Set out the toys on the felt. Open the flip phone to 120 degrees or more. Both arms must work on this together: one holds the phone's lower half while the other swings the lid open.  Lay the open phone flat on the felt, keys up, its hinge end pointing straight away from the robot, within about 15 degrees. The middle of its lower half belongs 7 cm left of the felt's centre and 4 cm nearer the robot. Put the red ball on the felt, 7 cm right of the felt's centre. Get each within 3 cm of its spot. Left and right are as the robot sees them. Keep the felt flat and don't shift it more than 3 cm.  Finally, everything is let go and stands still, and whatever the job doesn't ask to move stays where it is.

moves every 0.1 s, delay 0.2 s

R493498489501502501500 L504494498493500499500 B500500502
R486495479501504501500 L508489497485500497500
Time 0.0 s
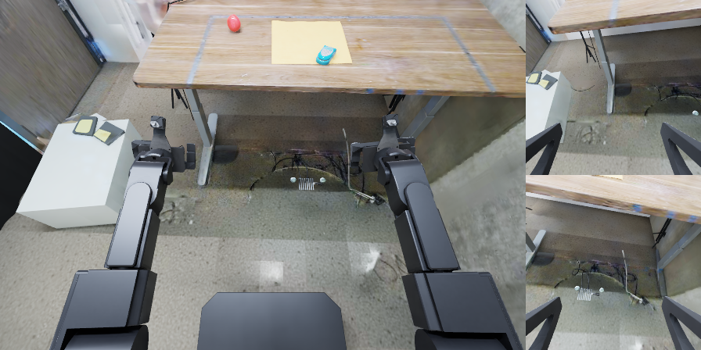C559 R575628352506551586599485502100e584607233 L438629352489551585599515503099e434607234

R477494471501504502500 L511475502486501496500
R472493470502504503500 L511469506488501497500
R475489473503504502495 L511473503487501497500
R476489473503504503495 L513478501486501496500
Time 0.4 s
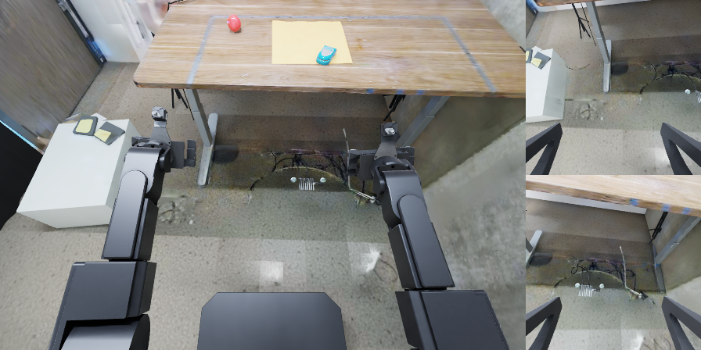C559 R572628344512551585599485495100e579609227 L440627349491570571599512501099e434607238

R476490473503504503495 L512477502486501497494
R476491472503504503500 L513477502486501497494
R476491472503504503500 L515478502486501496495
R476492472502505502500 L517480501485501496500
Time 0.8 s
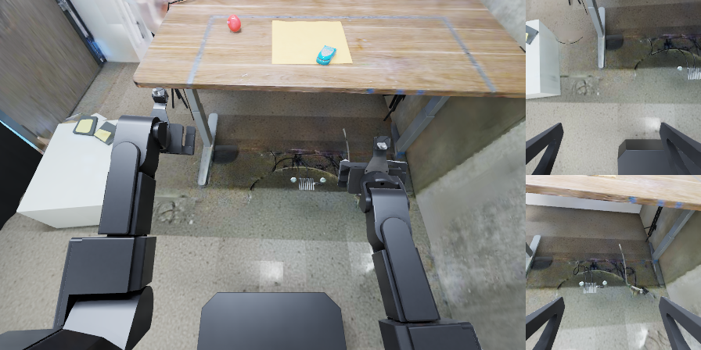C559 R565626333516549586599488488093e571610216 L442620348493586551600509498095e432603249

R477493472502505502500e487497478 L522484499486501496500
R476493473502504503500e492497479 L502489494485503509500
R476493473502502502495 L512493491487503507495e452426554
R481493472503504502495 L532494490489505503495
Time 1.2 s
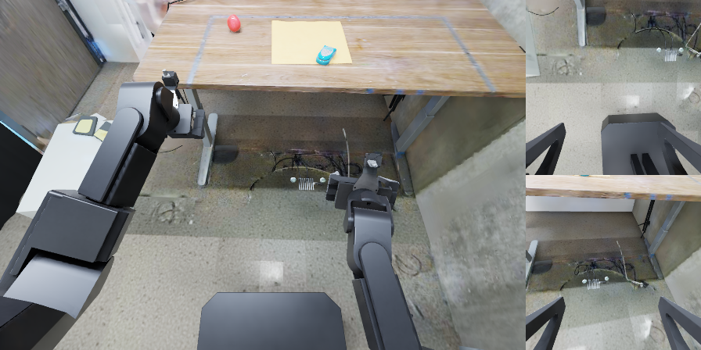C559 R557624322522548585598491480093e563610207 L451614347503595532600498498092e417589265

R479495474502505503500e489496481 L540499487492505501494
R480496476501504503500e496496486 L537500488494503501500e512477530
R484494485502501501500 L536501488495503500500e514482526
R490495483502502500500 L536498492498504501500
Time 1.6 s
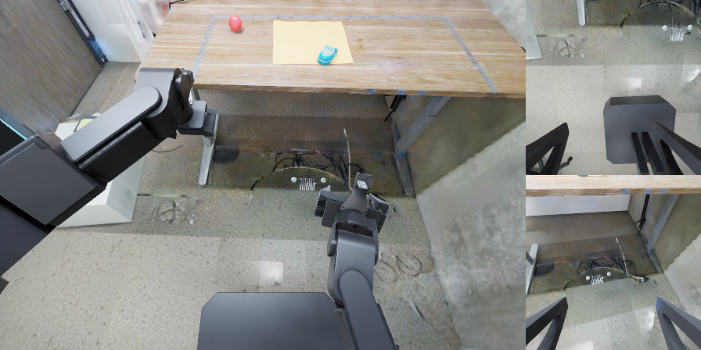C559 R550623312526547584596494474088e559608199 L460612343500599517600501496085e407569281

R489497481501503501500e500497490 L539501489496503500500
R483498481501503503500e500498493 L542504486495503499500e525491523
R482496484502501501495 L540501489497503500494
R494499488501502500495e506499498 L523498495499502501494e517497512
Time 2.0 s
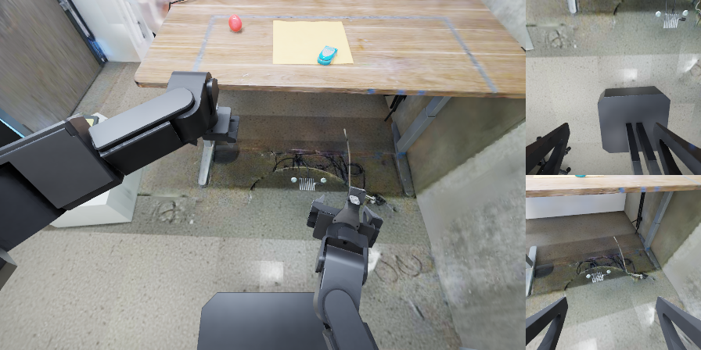C559 R545623305529546584595496469088e558607195 L474614338500599511600501494084e414564289

R497501493e513502505 L512500497e508500504
R492500493 L516501495498500500500
R496498497e509502505 L514500496e511494509
R491499492501502501500 L525500494498502500500
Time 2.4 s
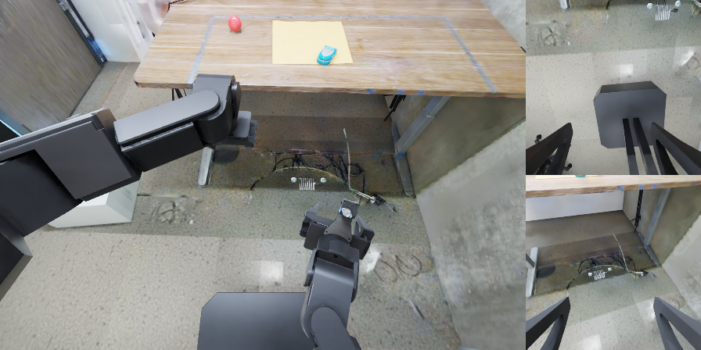C559 R542623300531545584594496467083e560606194 L482614336500600509600501492078e420563295

R495500495e507502506 L516500496e513499507
R496502497e512503510 L511501498e509500504
R491502493 L515502496497499500500
R495502497e507502507 L513502497e513495508
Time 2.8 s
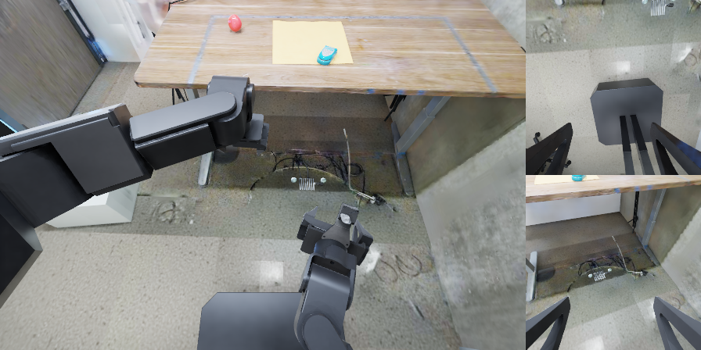C559 R540621297533545583593498464083e561607195 L489614334500600507599500490078e425561297

R491503490500501500500 L524502495498501500500
R494504493e504502506 L514502498e515498507
R496504497e508503511 L509502499e510499504
R493503495500499499500 L511502498498499501500
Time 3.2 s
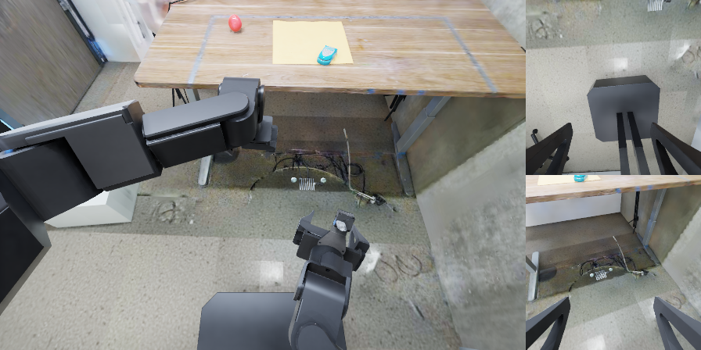C559 R538621294534544583593499463083e564607196 L494614332501600504600500490078e429561300

R496500498 L512501498
R495502498e503502509 L511501499499501501494e512493508
R495502495500501499500 L511501498498500501494e512489509
R495501499e505503511 L507500501e509492507
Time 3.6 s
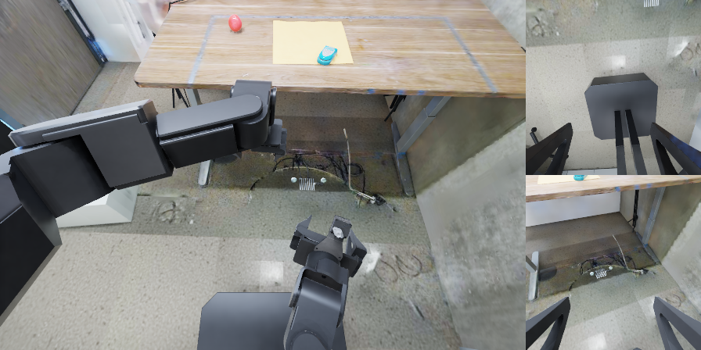C559 R537622292534544583593500462083e565607197 L499615330501600502599499490077e433561301

R496502497500501499500 L513501499
R496500501e506503511 L508502499e509497504
R497501498 L509503498498500501500
R497499502e506502510 L505501500e507494504
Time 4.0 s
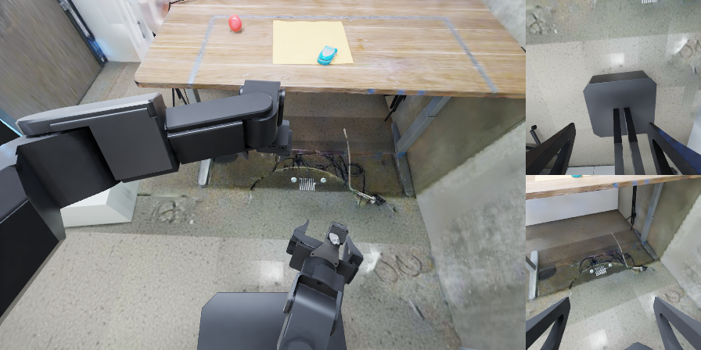C559 R535622289535545582592500460083e566608199 L502615329500600501599500490072e436558303

R499501499 L508500501
R499500502e504502509 L505500501e506495504
R498500500501500498500 L507501500
R499500502e503502508 L504501501e506495504
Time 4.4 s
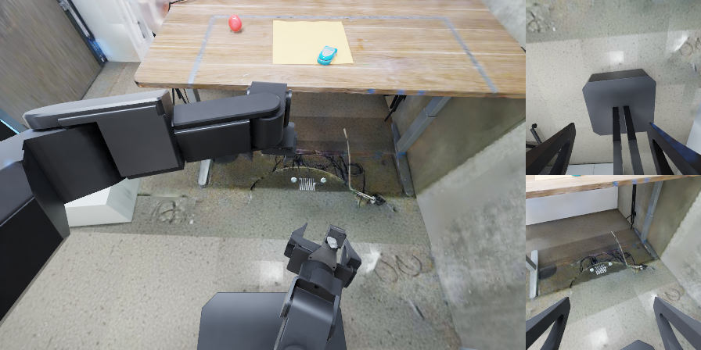C559 R534622288535546582592500460083e567608201 L504615328500600499599500489072e439557305

R499501501 L506501500
R499500503e503502508 L503500501e505494504
R500501501501500499500 L505500501499500500500
R500500502e502501506 L503500501e505494504
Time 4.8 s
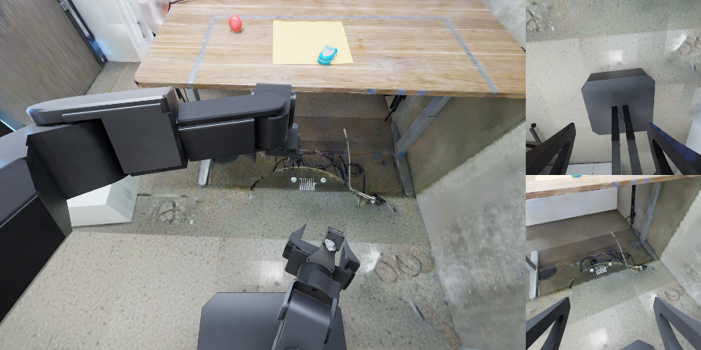C559 R534622287536545582592500460083e567608202 L506616328500600499599500489072e440556306

R498501501e500501503 L506501501
R498502500 L507500501
Re502502508 L506500500e509494504
R498502500500501499500 L504501500e508491505
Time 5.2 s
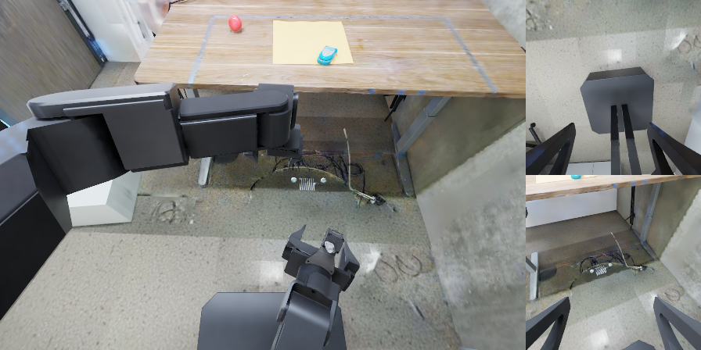C559 R533622286536544582591501460083e567608202 L508616327500600498599499489072e441554306

R499501502 L501499503
R500500503 L502499501
R499500503 L502500501
R499499503
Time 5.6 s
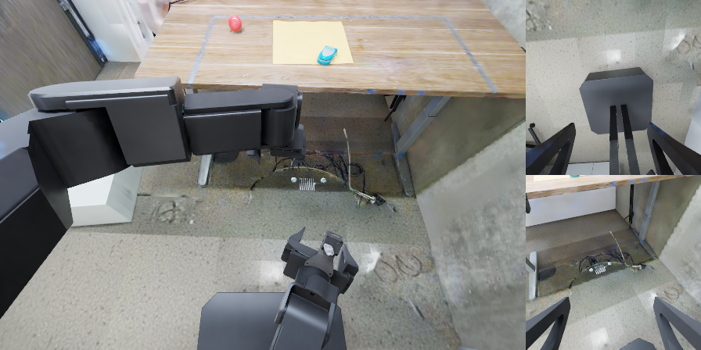C559 R533623285537545581591501459083e568609203 L509616327500600498599499489072e443552308

R499499503
R500500502
hold
hold
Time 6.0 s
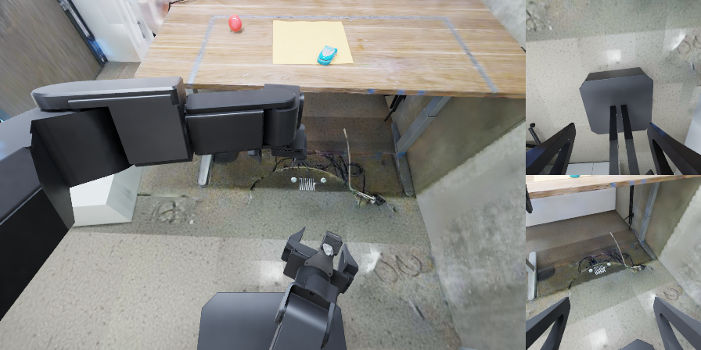C559 R533623286537544582591500459083e568609203 L509616327500600498599500489072e444552308

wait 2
B505500500
B510499500
B515498500
B519498500
B520497500
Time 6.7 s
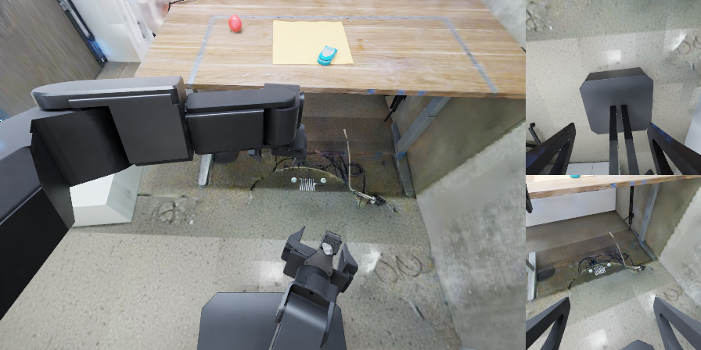C559 R533623286537544582591500459083e568609204 L509616328500600498599500489072e444552308

B520497500
B520496500
B520496500
B520496500
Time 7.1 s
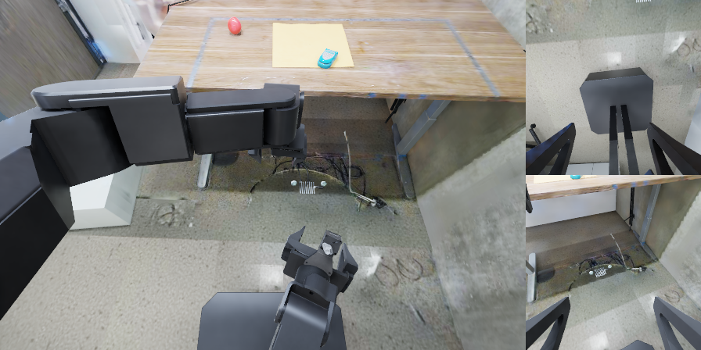C560 R532623285537544582591500459083e566609202 L508615326500600498599500489072e443552306

B520497500
B520497500
B520497500
B520497500
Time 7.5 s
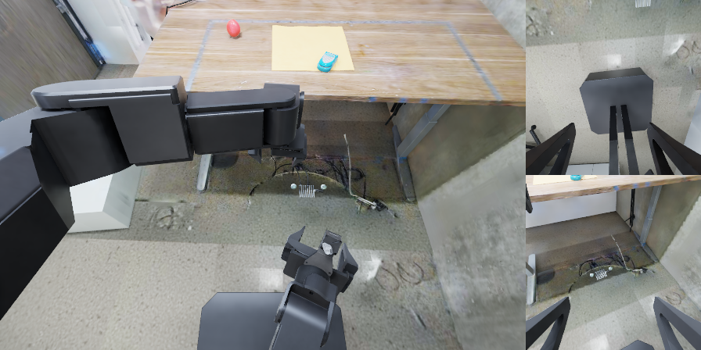C559 R530622286538544581591500458083e563608203 L506614327500600498599500488072e440551308

B520496500
B520496500
B520496500
B520496500
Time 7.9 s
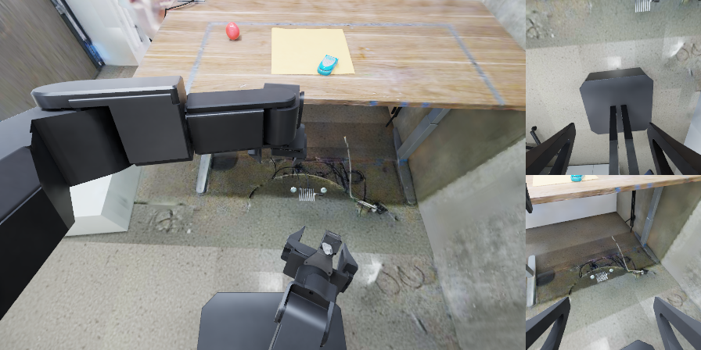C559 R529622285538544581590500457083e562608202 L506615327500600498599500488072e440551308

B520497500
B520497500
B520497500
B520497500
